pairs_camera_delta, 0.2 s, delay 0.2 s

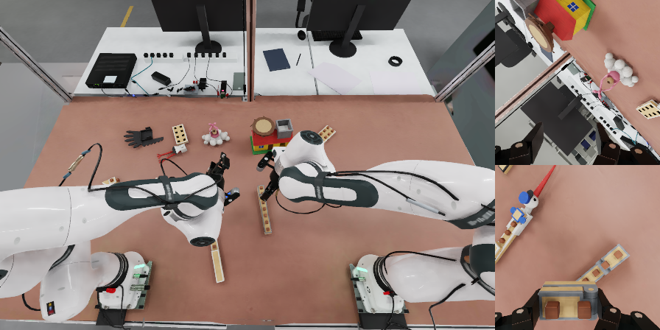R 80 117 890, -31 56 77, 51 -58 63, 64. L -115 -22 847, 2 -66 75, -67 54 51, 62. Camera 1046, -1 -44 -90

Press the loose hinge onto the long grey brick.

R: position x=+11 y=+129 z=+36 rotation rx=+15.7 ry=-5.6 rz=-43.1 grip=-40 | L: position x=-57 y=+2 z=+4 rotation rx=+0.3 ry=+1.6 rz=-0.2 grip=+1
